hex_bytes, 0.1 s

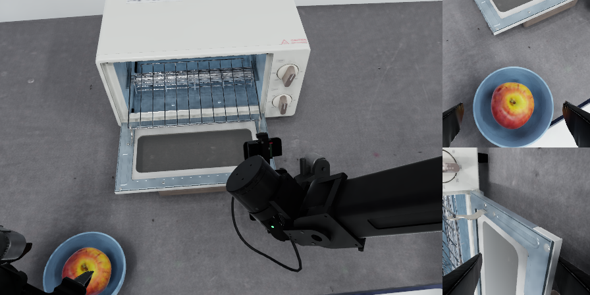R 62 556 347, -13 59 80, 10 81 -58, 63. L -211 458 145, 24 77 60, 92 1 -39, 91. Camera 605, 0 82 58, 100 0 0

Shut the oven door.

80080080080080080051C7F77FB8088027FD7F1012
